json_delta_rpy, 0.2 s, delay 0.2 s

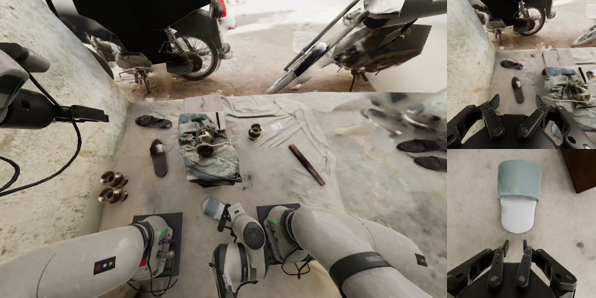R 20 -88 58, 5 5 -100, 91 -42 3, 40. L 351 360 550, 49 0 -87, -1 -100 -1, 89. Camera 97 5 864, 40 -7 -91, -7 -100 5

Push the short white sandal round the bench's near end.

{"right": {"position": {"x": 5.3, "y": 16.9, "z": -0.4}, "rotation": {"roll": 0.4, "pitch": 0.0, "yaw": -1.0}, "grip": 0.44}}
